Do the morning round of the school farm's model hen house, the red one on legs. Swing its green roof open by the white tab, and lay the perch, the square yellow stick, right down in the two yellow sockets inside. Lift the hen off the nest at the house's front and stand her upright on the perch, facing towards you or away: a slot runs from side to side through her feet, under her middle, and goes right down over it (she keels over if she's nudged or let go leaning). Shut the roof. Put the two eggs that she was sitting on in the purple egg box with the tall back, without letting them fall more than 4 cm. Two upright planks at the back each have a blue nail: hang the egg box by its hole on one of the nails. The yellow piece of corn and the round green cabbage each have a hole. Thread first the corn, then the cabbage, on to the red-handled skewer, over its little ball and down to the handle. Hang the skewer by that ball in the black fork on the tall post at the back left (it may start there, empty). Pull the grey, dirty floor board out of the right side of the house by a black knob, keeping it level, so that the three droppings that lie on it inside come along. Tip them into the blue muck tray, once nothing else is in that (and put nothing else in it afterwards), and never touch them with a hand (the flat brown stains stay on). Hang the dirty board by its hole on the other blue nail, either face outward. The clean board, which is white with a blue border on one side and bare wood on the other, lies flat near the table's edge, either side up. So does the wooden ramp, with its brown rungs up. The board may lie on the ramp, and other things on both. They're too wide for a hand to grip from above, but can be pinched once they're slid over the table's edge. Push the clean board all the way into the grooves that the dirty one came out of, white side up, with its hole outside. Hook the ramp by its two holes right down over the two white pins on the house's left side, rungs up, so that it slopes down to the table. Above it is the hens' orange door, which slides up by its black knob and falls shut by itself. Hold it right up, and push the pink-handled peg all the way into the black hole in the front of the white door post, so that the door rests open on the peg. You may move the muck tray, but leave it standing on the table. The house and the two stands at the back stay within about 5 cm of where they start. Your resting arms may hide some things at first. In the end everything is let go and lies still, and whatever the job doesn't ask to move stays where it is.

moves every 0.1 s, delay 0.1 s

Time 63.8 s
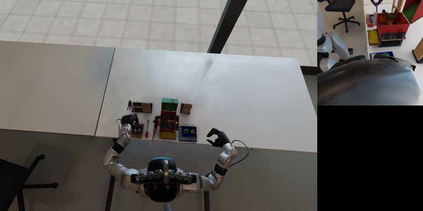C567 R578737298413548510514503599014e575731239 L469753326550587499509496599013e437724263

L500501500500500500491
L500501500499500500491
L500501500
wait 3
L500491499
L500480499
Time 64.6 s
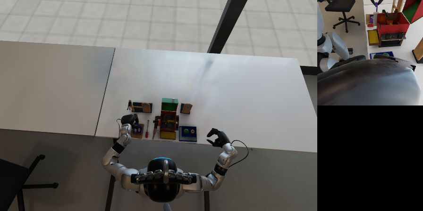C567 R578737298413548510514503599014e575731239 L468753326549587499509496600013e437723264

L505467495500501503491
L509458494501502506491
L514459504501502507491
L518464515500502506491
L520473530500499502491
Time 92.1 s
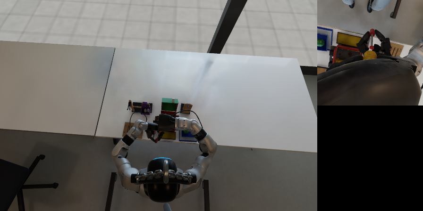C567 R506711308484598493403483483024e566702281 L501744296527544414589523540016e449725275

R499505497
R497509495498500499490
R497512495
R497512496
R498513496
R498512496
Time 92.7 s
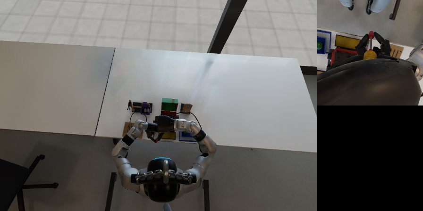C567 R505714307483598491403482484024e566704281 L501744296527544414589522540016e449725275

R498512497
R498513497
R497516496
R497518495
R496521494
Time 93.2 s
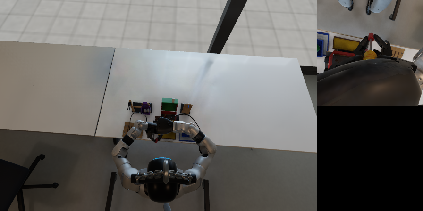C567 R504719306483598491403482484024e566707280 L501744296527544414589523540016e449725275

R496522494
R496522494
R497520494
R497518495
R497515495
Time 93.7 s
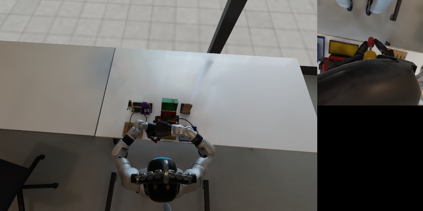C567 R503728303483598491403482484024e566712278 L501744296528544414589523540016e449725275

R498513496
R499509497
R499508497
R498508496
R498510495
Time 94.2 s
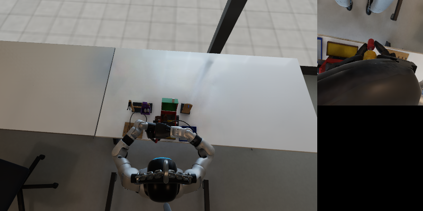C567 R502732303484598491403482484024e566715277 L501744296528544414589523540016e449725275

R498510495
R499508496
R499505497
R499503497
R499503497
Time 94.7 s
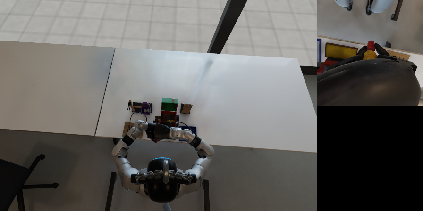C567 R501734302484598491403482484024e566716277 L501744296528544414589523540016e449725275

R499502497
R500502497
R500502498
hold
hold
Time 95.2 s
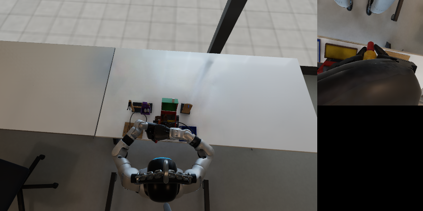C567 R501734301484598491403483484024e566716277 L501744296528544414589523540016e449725275

hold
hold
R500500500500500500520
R500500500500500500520
R500500500500500500515
R500500500500500500510
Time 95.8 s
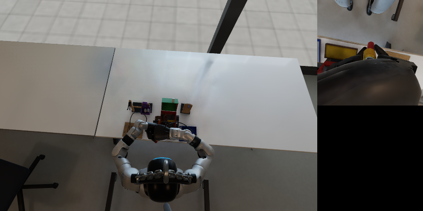C567 R501735301484598491403483484029e566716277 L501744296528544414589523540016e449725275

R500500500500500500507
R500500500500500500506
R500500500500500500505
R500500500500500500505
R501491503500500500505
R502483507500500500505
R503475510499500500505
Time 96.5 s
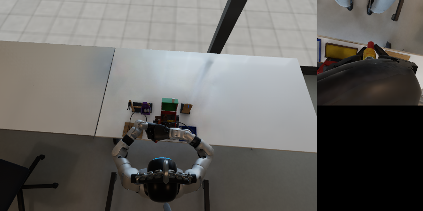C567 R501734301485598492403483483032e566716277 L501744296528544414589523540016e449725275

R504472512499501500505
R504476510499501500505
R504481508
R505485515502504503515
R505484523506506507515
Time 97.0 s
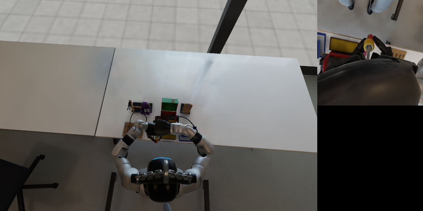C567 R502724305485598492403483483034e565710280 L501744296528544414589523540016e449725275

R514485531509511510513
R524487535510515512509
R542497531509518511507
R553506525509520509506
R559517517509519506505
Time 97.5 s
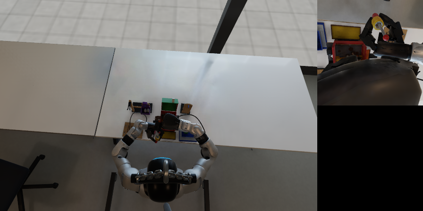C567 R514722316471596506404471500043e570711274 L501744296528544414589523540016e449725275

R556523511511515503505
R552531508513512500505
R550537508514509498505
R546545508515507497500
R544550509516505495500
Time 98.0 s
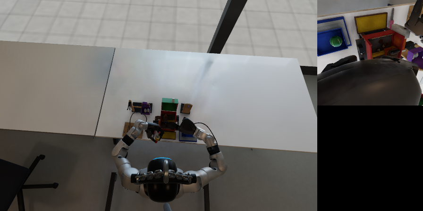C567 R537738318471592525407467515044e580717259 L501744296528544414589523540016e449725275

R537551508516504495500
R533550508515503494500
R525545505513501494500
R522540504511500494500
R517531502507500496500
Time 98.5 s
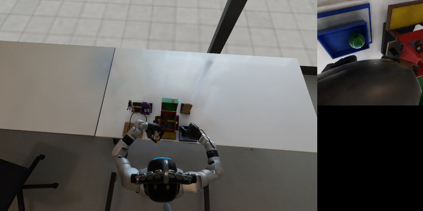C567 R550758320476586545406468512044e577724254 L501744296528544414589523540016e449725275

R514524502505501496500
R509513501503501497500
R506506500
R503502500
R502501499
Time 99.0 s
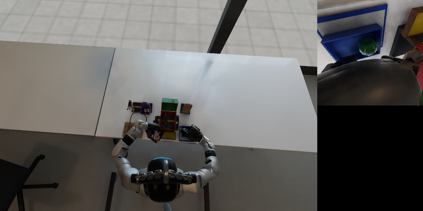C567 R553765321479584551405470510044e574728256 L501744296528544414589523540016e449725275

R502501499
R502501499
R502501500
R502501500
hold
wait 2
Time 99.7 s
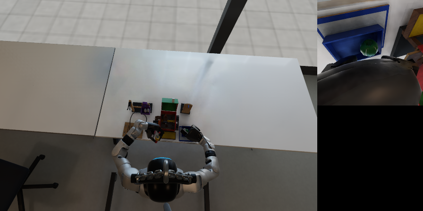C567 R553766320480584550405471510044e574728256 L501744296528544414589523540016e449725275

hold
R498505499
R496510498
R496511498
R497511498
R497510499
R496510499
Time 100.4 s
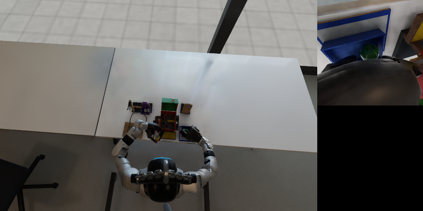C567 R553769320480584551405471511044e573729256 L501744296528544414589523540016e449725275

R497508500
R497508500
R496508500
R496507499e498498505
R498504499499499500460e500497504
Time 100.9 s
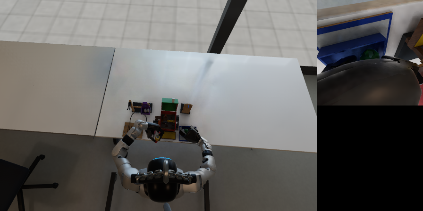C567 R552772320480584551405471511044e571730257 L501744296528544414589523540016e449725275

R498502499499500501460
R498502499499500501467
R498502499499500501469
R498502499499500500469
R498502499500500500469
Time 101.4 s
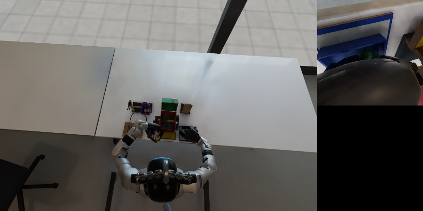C567 R552773320480584551405471510035e571730258 L501744296528544414589523540016e449725275

R498501499
R499501499
R499501498
R499501498
R499501498
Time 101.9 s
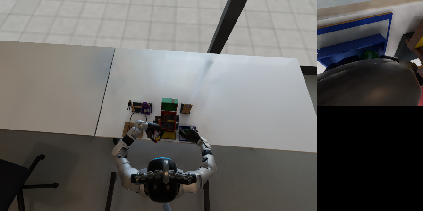C567 R551773320480583551405471510035e571730258 L501744296528544414589523540016e449725275

R500501499
hold
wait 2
R501491499 L496496504505494504490
R501481499499501501490 L491492507510488507490
R500472498495509508490 L485492515518476512490
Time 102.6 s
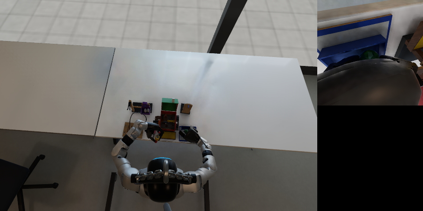C567 R552772319481585550404472511035e572729257 L501743296529547417587523544016e447724275

R498466501494517516490 L481495521523468515490
R491453500486522525490 L482503525525464515490
R486441501480524531490 L485508527526464513490
R474428501474517534490 L489511525524469511490
R466423500470510535490 L490512521521473510490
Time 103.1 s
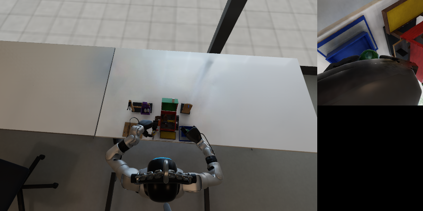C567 R550759316470589535422456545035e578726248 L495744306548576456553514583016e442723271

R459423498468503533490 L493510515516480507490
R456427496466499531490 L493508511512485505490
R452434494463497529490 L495505506507492504490
R449441492460496529490 L496503503504496503490
R447454488459496528490 L498502501
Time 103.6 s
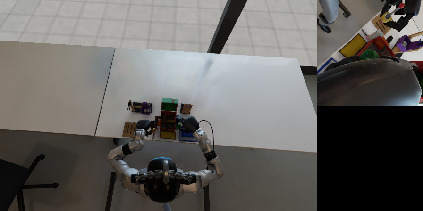C567 R532729317432573496447454571035e577723256 L494747312549585483531501595016e444726270

R447466486458496527490
R454482486464498524490
R460492487469500521490
R472498491479502516490
R479497494486502511490
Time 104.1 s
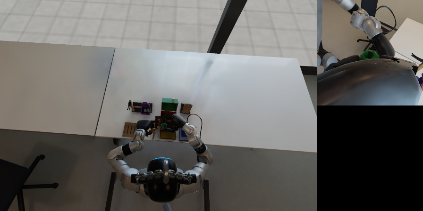C567 R510719312411529464457477587035e567726269 L493747312548586485531499595016e444726270

R490497498494502506490
R496497500498502502490
R499497501
R499496500
R499496500
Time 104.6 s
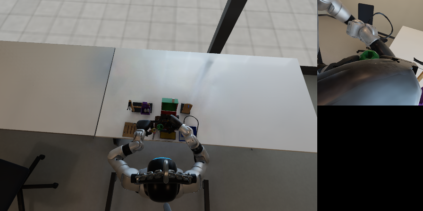C567 R506720310409519464460482590035e564728270 L493748312548586485530499595016e444726270

R499496500
R499497501
R500497501
R500498501
hold
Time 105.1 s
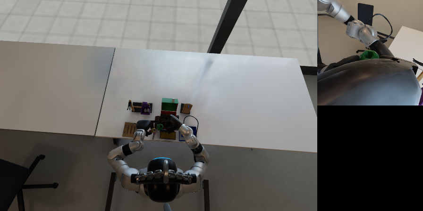C567 R506719310409519464461482590035e563728270 L493748312548586485530499595016e444726270

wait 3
R499504499500497501490
R497509497501493502490
R496512498501494502490
R496512499500496501490
R496511500
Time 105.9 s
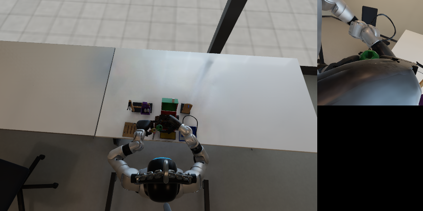C567 R505720310410516459456480588035e563729269 L493748312548586485530499595016e444726270

R496511500
R496513501
R495514501
R494516501
R493517501
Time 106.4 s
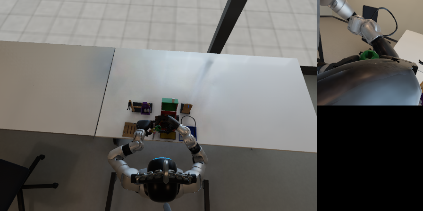C567 R503725310411516458456480587035e562731268 L493748312548586485530499595016e444726270

R493517501
R494516501
R495514501
R496512501
R497509500
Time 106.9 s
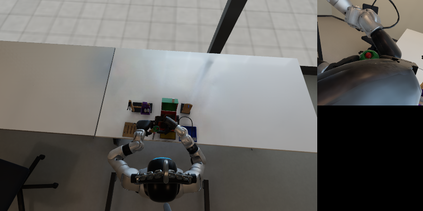C567 R500731311411516458456480587035e560733267 L493748312548586485530499595016e444726270

R497509499
R497509499
R496510499
R497509499
R498507499
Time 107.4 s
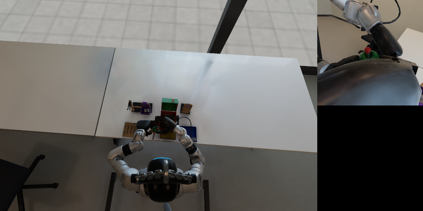C567 R499734311410516459456480587035e559734267 L493748312548586485530499595016e444726270

R499504499
R499503499
R499502498
R499502498
R499502499
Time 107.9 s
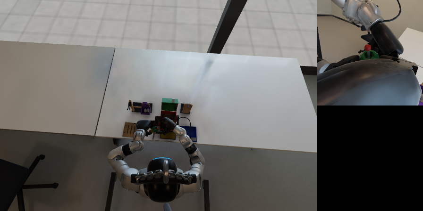C567 R499735312411516459456480587035e558734267 L493748312548586485530499595016e444726270

hold
hold
hold
hold
R500500500500500500519
R500500500500500500519
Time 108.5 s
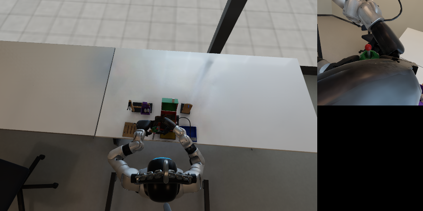C567 R498735311411517458455480587035e558734266 L493748312548586485530499595016e444726270

R500500500500500500515
R500500500500500500510
R500500500500500500508
R500500500500500500506
R500500500500500500505
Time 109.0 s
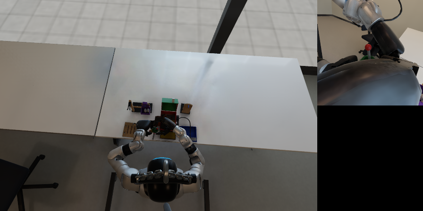C567 R498735311411517458455480587043e559734267 L493748312548586485530499595016e444726270

R500500500500500500505
R500500500500500500505
R500500500500500500505
R500500500500500500505
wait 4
R507493503
R514486506
R521481508500501500500
R523480506499502501500
R531488500497506500500
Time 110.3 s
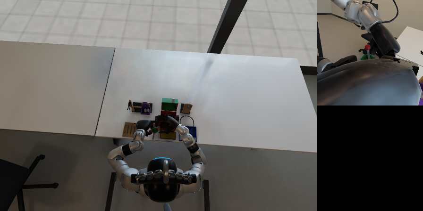C567 R504732313410518459456480588044e562732266 L493748312548586485530499595016e444726270

R539494495496509499500
R550500488493514496500 L491503507501495497490
R557499484491517494500 L483507513502490495490
R556497481491520492500 L467512525504480490490
R551495481493521491500 L457515533506474487490
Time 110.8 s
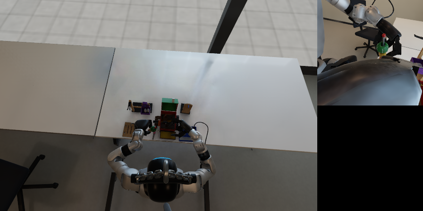C567 R525733308405520475474493596044e572730255 L490749315553585490523497597016e443728267

R541494482495520491500 L446516537508466484490
R535493484497520491500 L440514538508461483490
R525493488498516493500 L441511533507458482490
R519495491499512495500 L444510529505457483490
R511497496499506497500 L456509521502462485490
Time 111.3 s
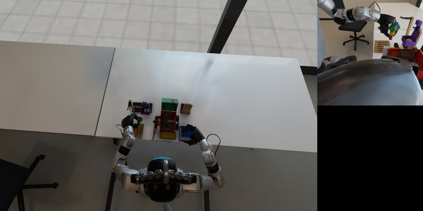C567 R540731300405531500501503600044e579726242 L468755332566568532468487594016e447736262

R507499498500503498500 L465509516499467488490
R504500500 L477505511499477491490
R503501500 L485505507498484494490
L493503503499492497490
L498502501499497499490
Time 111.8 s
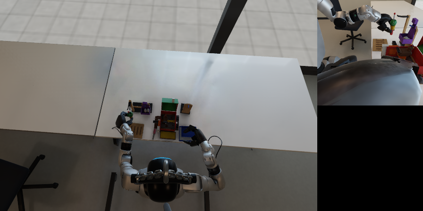C567 R542731299405532503504503600044e579725241 L455757340557559557432495573016e455738265

hold
L503501500
L503500500
L503500500
L503500500
L502500500
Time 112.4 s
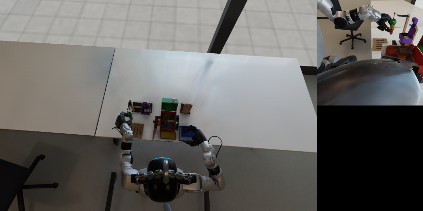C567 R542731299405532503505503600044e579725240 L454757340556559558430496572016e455738266

hold
hold
hold
L500499506
L499499511499500500490
L499501515
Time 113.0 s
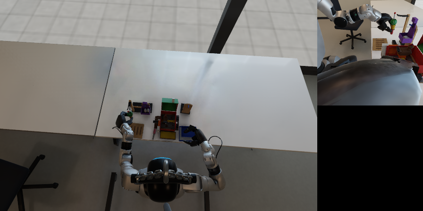C567 R542731299405532504505503600044e579725240 L455756341557558558431495572016e455737267

L499505513
L499506509
L501505508
L501504508
L501503508
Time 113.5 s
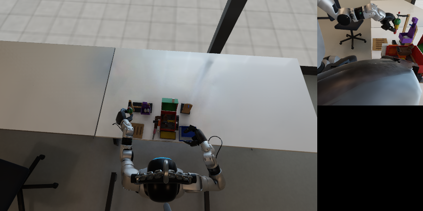C567 R542731299405532504505503600044e579725240 L455757346556559557431496572016e456734271

L501504507
L502506505
L502508504
L501507503
L501504502
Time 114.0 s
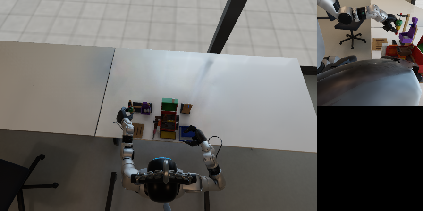C567 R542731299405532504505503600044e579725240 L455759349556560557431496572016e458732274

L501502501
hold
hold
hold
hold
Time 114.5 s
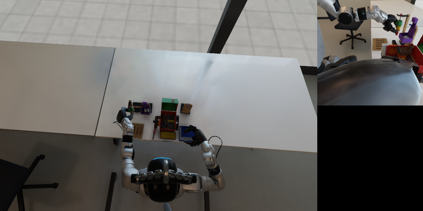C567 R542731299405532504505503600044e579725240 L455759349556559557431496572016e458732274

L501501500500500500520
L501501500500500500520
L501501500500500500516
L500500500500500500510
L500499500500500500508
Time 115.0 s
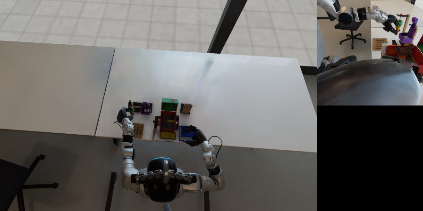C567 R542731299405532504505503600044e579725240 L455759349557559557431496572022e458732274

L500499500500500500506
L500499500500500500505
L500499500500500500505
L500499500500500500505
L492498493500500500505
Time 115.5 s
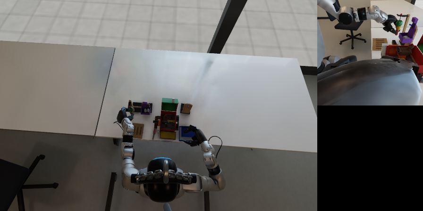C567 R542731299405532504505503600044e579725240 L455759349556559557431496572024e458732274

L485496485500500500505
L483496480501502502495
L484495480501503505494
L490496481503509516500
L495497482505515526500
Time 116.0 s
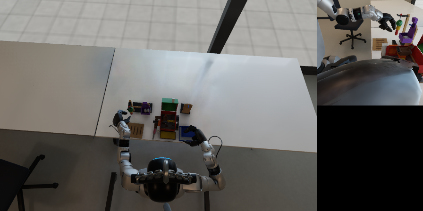C567 R542731299405532504505503600044e579725240 L449759343555562556433493574025e452735267

L504499478509524536500
L511499476513530541500
L521500473516536541500
L528500474518539539500
L534503473518543535500
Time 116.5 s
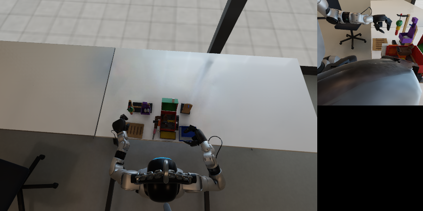C567 R542731299405532504505503600044e579725240 L452760330538578550481454587024e443736252

L537505473518545533500
L540509472517547529500
L540513471515547527500
L542517472513548526500
L544518475512549525500
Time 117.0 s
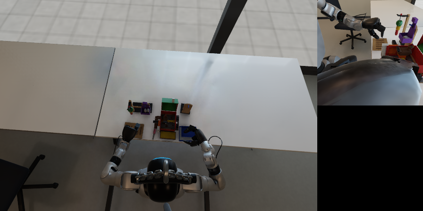C567 R542731299405532504505503600044e579725240 L470763317536580548560440554024e436731248

L543522480509547523500
L541524483506544522500
L534525490504536519500
L529524495502529516500
L518521499500519512500
